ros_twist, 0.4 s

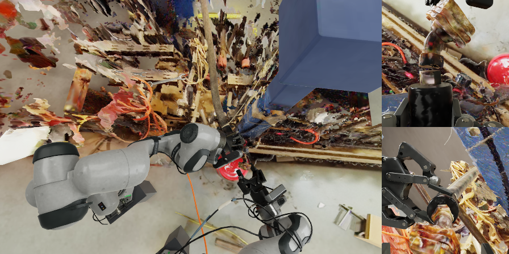R 542 -72 1153, 20 98 -1, 82 -17 -55, 89. L 573 14 1170, 50 -36 -79, -79 17 -58, 45. Camera 297 -1 2101, 18 22 -96, 78 -62 0

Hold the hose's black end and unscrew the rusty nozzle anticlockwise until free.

right_twist: {linear: {x: 0.002, y: 0.002, z: 0.000}, angular: {x: 0.33, y: 1.55, z: 0.00}}
right_gripper: {position: 0.089}
left_twist: {linear: {x: 0.000, y: 0.000, z: 0.000}, angular: {x: 0.00, y: 0.00, z: 0.00}}
left_gripper: {position: 0.005}
